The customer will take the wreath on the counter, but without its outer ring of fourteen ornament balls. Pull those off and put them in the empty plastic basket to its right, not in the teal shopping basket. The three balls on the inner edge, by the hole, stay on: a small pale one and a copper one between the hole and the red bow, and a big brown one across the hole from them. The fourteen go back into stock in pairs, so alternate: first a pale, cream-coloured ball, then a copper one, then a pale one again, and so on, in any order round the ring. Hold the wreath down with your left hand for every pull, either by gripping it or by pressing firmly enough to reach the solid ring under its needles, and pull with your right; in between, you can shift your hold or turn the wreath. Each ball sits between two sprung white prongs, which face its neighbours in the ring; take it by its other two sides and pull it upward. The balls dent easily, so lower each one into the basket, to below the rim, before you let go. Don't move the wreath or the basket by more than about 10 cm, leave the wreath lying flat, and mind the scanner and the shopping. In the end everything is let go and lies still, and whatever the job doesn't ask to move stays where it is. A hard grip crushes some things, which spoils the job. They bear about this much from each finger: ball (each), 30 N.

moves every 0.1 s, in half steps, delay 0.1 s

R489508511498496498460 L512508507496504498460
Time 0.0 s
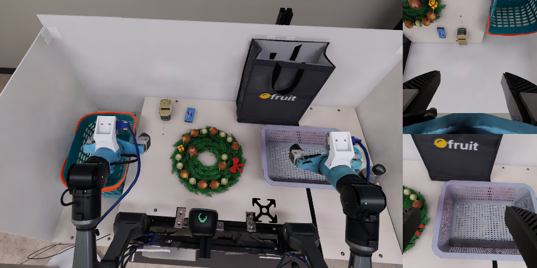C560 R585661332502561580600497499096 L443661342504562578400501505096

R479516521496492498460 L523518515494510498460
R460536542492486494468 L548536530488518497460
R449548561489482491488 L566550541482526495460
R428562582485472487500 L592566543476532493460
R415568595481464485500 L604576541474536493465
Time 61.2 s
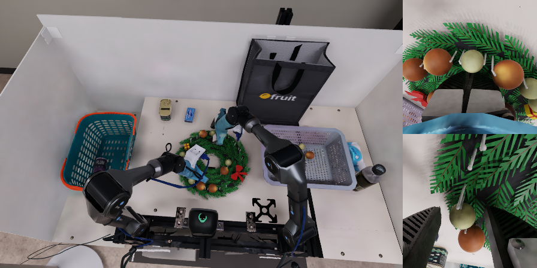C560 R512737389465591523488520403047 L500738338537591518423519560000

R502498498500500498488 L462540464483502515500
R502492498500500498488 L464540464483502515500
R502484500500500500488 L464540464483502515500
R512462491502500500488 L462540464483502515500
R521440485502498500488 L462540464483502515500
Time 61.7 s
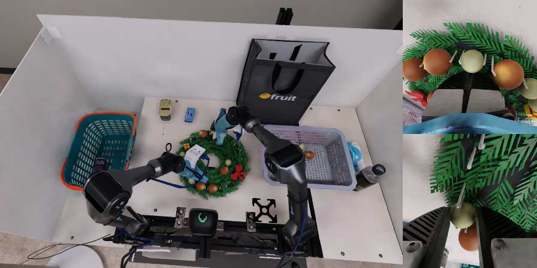C560 R512736389465591523487520403027 L500738338537591518423519560000

R541402474508492496488 L462540464483502515500
R556374467514486493494 L462540464483502515500
R588382455515478483494 L462540464483502515500
R613400448515472475494 L462540464483502515500
R641436441510468467504 L462542464483502517500
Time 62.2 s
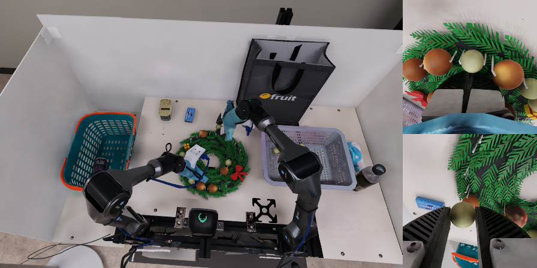C560 R521714383465590527495528404027 L500738338537591518423519560000

R655464436508466464500 L462540464483502515500
R661490436506466460500 L464540464483500515500
R663502438506464460500 L464540464483502515500
R663506438506464458500 L462540464483502515500
R663506438508462458500 L464540464483502515500
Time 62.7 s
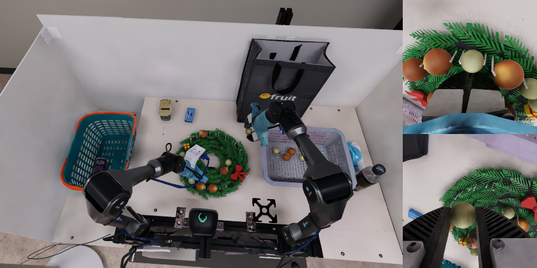C560 R551706371479594528523533408027 L500738338537591518423519560000

R659514440508464460500 L464540464483502515500
R655522442506464460500 L462540464483502515500
R634550453504468464500 L462540464483502515500
R612572464502468468500 L462540464483502515500
R579602478499470472500 L462540464483502515500
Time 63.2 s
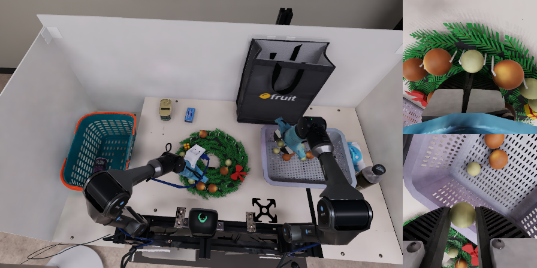C560 R580710359495596529551527418027 L500738338537591518423519560000

R553618487497472474500 L462540464483502515500
R530612496497478480500 L462540464483502515500
R518604501495484486500 L462540464483502517500
R510582505497490490500 L462540464483502515500
R508564506500494494500 L464540464483500515500
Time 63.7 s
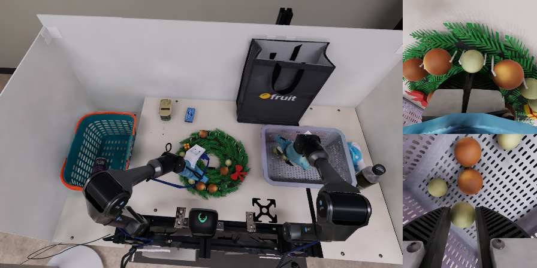C560 R589732355503596527565518426027 L500738338537591518423519560000

R506540504500496496517 L464540464483502515500
R504522502500498498517 L462540464483502515500
R504512500500498498511 L464540464483502515500
R504510500 L464540464483502515500
R504510498 L462540464483502515500
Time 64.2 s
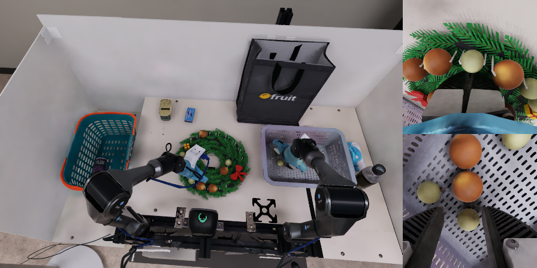C560 R589737356504596528566518427043 L500738338537591518423519560000

R504508498 L462540464483502515500
R504508498 L462540464483502515500
R502506498 L462540464483502515500
L462540464483502515500
L462540464483502515500
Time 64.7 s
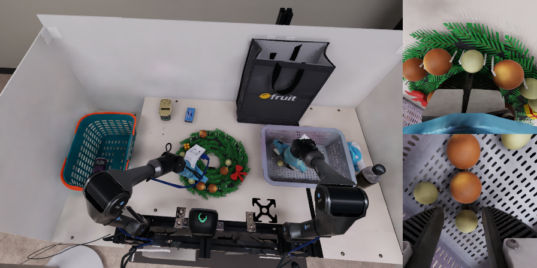C560 R589738356504596527567517427043 L500738338537591518423519560000

L462540464483502515500
L462540464483502517500
R500476500500500500514 L462540464483502515500
R500454500500500500514 L464540464483500515500
R496410502502506504507 L464540464483502515500
R490374509505510510500 L462540464483502515500
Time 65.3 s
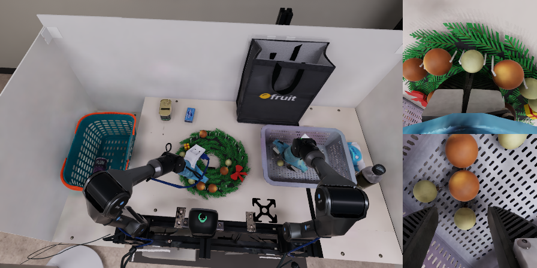C560 R590736355505596526566516427056 L500738338537591518423519560000

R461368516505514518500 L464540464483502515500
R433378521503518522500 L464540464483502515500
R393410532495522528500 L462540464483502515500
R362434541490524533500 L462540464483502515500
R342464548484526537500 L462540464483502515500
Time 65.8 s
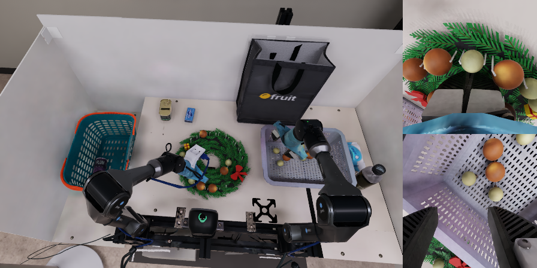C560 R579713362497596528556525421056 L500738338537591518423519560000

R336484549482528539500 L462540464483502515500
R334496551480530539500 L462540464483502517500
R334498551480530539500 L462540464483502515500
R334502551480528539500 L464540464483500515500
R334506549482528537500 L464540464483502515500
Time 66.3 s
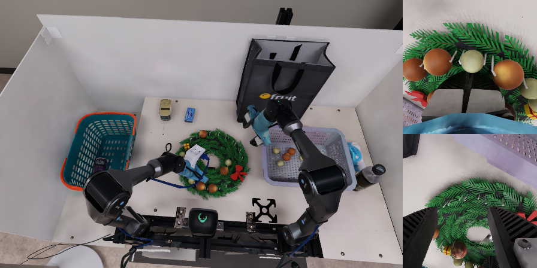C560 R549712373481596520535526410056 L500738338537591518423519560000

R336518547482526535500 L462540464483502515500
R336526545480526533500 L464540464483502515500
R354544540479524527500 L464540464483502515500
R368556537477522523500 L462540464483502515500
R401566525483516515500 L462540464483502515500
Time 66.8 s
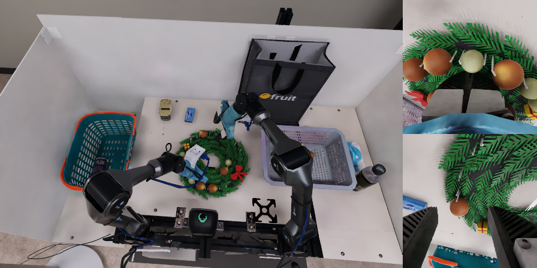C560 R514722384463592512511517402056 L500738338537591518423519560000

R429568516487512511500 L464540464483502515500
R452554506494506506500 L462540464483502515500
R462536508498504506500 L462540464483502515500
R474510507502502506500 L462540464483502515500
R482494503 L462540464483502515500
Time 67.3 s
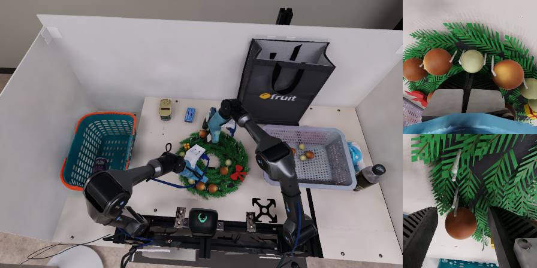C560 R504737387461592507504510401056 L500738338537591518423519560000

R486484503 L462540464483502515500
R488484501 L462540464483502515500
R490484499 L462542464483502517500
R488484499 L462540464483502515500
R490486499 L464540464483500515500
R492486500 L464540464483502515500
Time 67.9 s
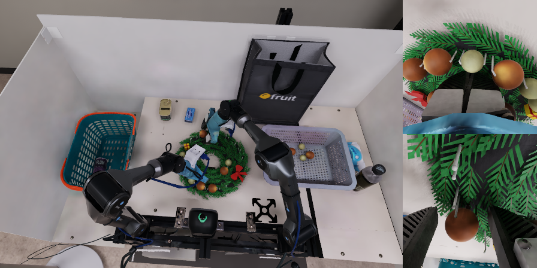C560 R502738387460591508503510401056 L500738338537591518423519560000

R496488500 L462540464483502515500
R498492502 L464540464483502515500
R500496500 L464540464483502515500
L462540464483502515500
L462540464483502515500
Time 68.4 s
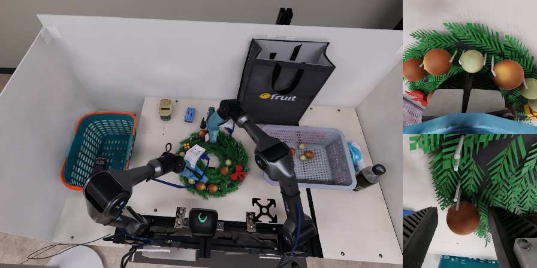C560 R501737387459591509503511401056 L500738338537591518423519560000

L462540464483502515500
R502500498500500500494 L453550452479502519504
R502500496500500500494 L445562439473504523500
R502500496498500500488 L447560441473504523500
R502502496498500500488 L449556445475504521500
R504498498498500498488 L449552445475504521500
R504492498498500498488 L449552445475504521500
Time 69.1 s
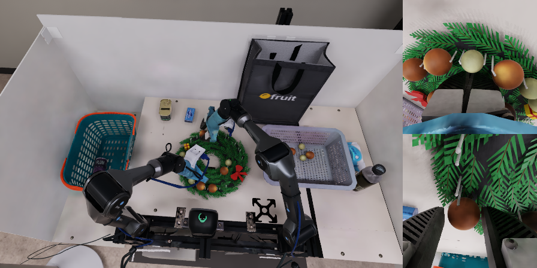C560 R501735387459591509503511401041 L500738338537591518423519560000

R504466500500500500488 L451552444475502521500
R502442502504500502488 L451552444475504521500
R502404504516494505494 L451550444477504521500
R502376508530488508494 L451550444477504521500
R518378501536482508494 L477518475490502509500
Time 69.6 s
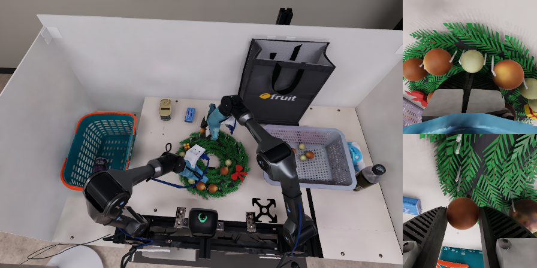C560 R502726387458590510504513401034 L500738338537591518422520560000

R540400494538480504504 L504484508504500498500
R585442480532476490500 L500470502
R623468472527472481500 L496454496
R653490468525470471500 L496432500496498500500
R666500465526466465500 L500416508494494496500
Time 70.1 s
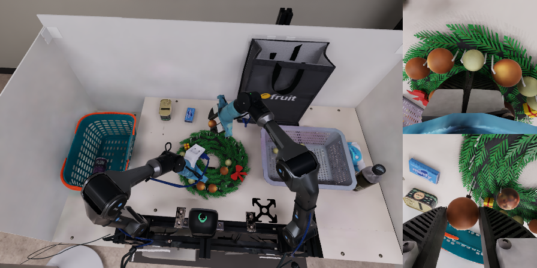C560 R510708383454586522518533407034 L499737337536592517422519560000

R670508463526464459500 L506424540484482491500
R670510461526464457500 L510436570473470485500
R668508461524462455500 L519456599461456480500
R670508461524462453500 L526474611453450476500
R670508461523460451500 L528486615449446475500
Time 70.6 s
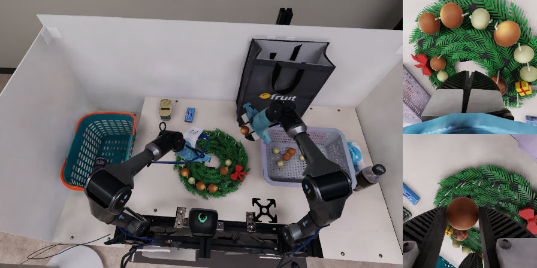C560 R543706373469591527548539421034 L502724348540591511417531545000

R670508459521460451500 L528492615447444473500
R670508459519460449500 L526494607451450475500
R670506459519460449500 L523496597457456476500
R666512459515462449500 L518500571467468482500
R666518459513462449500 L513504551475476487500
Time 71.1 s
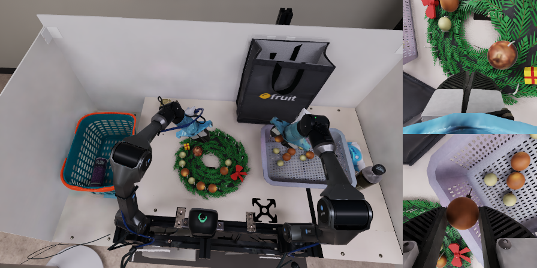C560 R580706363491593536579529446034 L508725375554584499416554495000

R642544465506466456500 L507500524486488493500
R623568470500468462500 L503492510492494496500
R585600480487468475500 L500488502
R561620485477468481500 L498486500
R534620492475476489500 L498488500
